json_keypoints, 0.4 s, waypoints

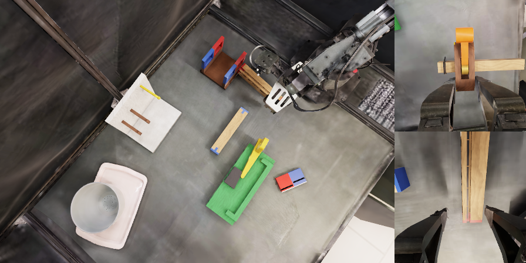R 67 -295 39, 10 2 -99, -4 -100 -3, 48. L -180 153 126, 1 -6 -100, -99 15 -1, 24. Camera 97 35 766, 12 -14 -98, -77 -64 0
{"right": {"points": [54.6, -297.1, 158.1, 68.4, -260.8, 39.6, 65.6, -328.3, 37.9]}, "left": {"points": [-180.5, 160.1, 245.8, -201.5, 156.6, 125.7, -158.3, 150.2, 126.2]}}

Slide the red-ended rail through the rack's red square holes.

{"right": {"points": [54.8, -303.0, 145.3, 68.8, -268.3, 26.2, 65.4, -336.5, 25.5]}, "left": {"points": [-180.5, 160.3, 245.7, -189.8, 155.0, 125.8, -170.0, 152.1, 126.1]}}
